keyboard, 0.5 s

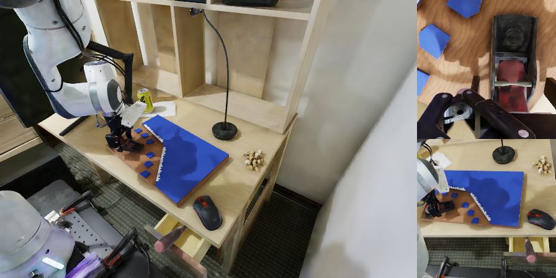R -358 581 639, 0 100 -1, -21 -1 -98, 77. Camera 616, -1 65 76, 100 1 0

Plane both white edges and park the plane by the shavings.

> a1 f1 w1 x40
